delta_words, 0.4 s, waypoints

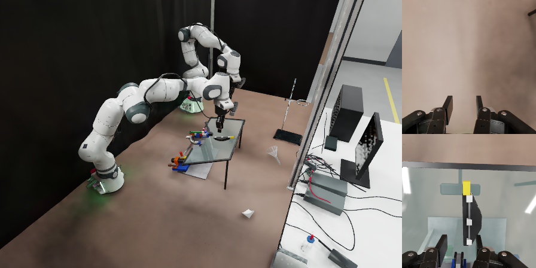R 122 820 1164, 2 100 -4, -32 -3 -95, 42. L 224 840 1602, -4 100 3, -45 1 -89, 36. Camera 1122, 0 60 80, 100 0 0

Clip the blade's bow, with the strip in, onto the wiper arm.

R right 3 down 2 away 6 tipaway 2 tipleft 1 close 1 L right 0 close 1
